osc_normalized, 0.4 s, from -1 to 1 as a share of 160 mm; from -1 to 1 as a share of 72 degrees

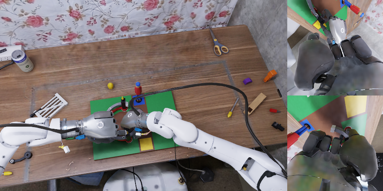R 416 36 71, -12 -15 -98, -86 -47 17, 10, tips -63 -155 222, -61 -174 224, -24 -140 128, -9 -151 127, 10 -155 115. L 378 93 207, 19 -26 -95, 29 -91 30, 32, tips -68 152 208, -67 193 209, -31 151 116, -11 156 108, 6 158 101. Camera 112 38 1037, 45 -8 -89, -17 -98 0

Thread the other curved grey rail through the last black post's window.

[-0.005, 0.001, 0.002, -0.001, -0.003, 0.001, 0.44, -0.023, 0.039, 0.013, -0.013, -0.035, 0.012, 0.000, 0.000, 0.000, 0.000, 0.000, 0.000, 0.000, 0.000, 0.000, 0.000, 0.000, 0.000, 0.000, 0.000, 0.000, 0.32, 0.000, 0.000, 0.000, 0.000, 0.000, 0.000, 0.000, 0.000, 0.000, 0.000, 0.000, 0.000, 0.000, 0.000, 0.000]
